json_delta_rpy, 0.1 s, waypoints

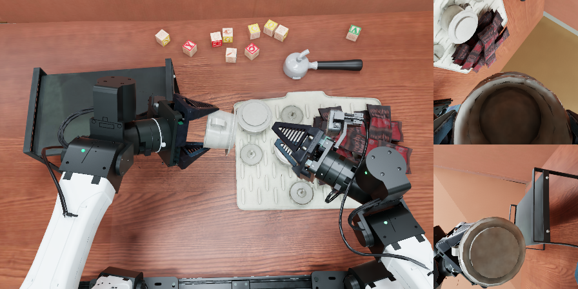R 264 -68 276, 59 80 -9, 9 -18 -98, 100. L 289 65 285, 30 -83 -46, 60 -21 77, 76. Camera 25 36 895, 35 2 -94, -3 -100 -3

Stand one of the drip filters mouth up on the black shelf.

{"right": {"position": {"x": 18.9, "y": 5.9, "z": -24.6}, "rotation": {"roll": -14.9, "pitch": 0.8, "yaw": 1.6}}, "left": {"position": {"x": 28.2, "y": 49.1, "z": 7.7}, "rotation": {"roll": 13.1, "pitch": -5.9, "yaw": -1.5}, "grip": 0.34}}
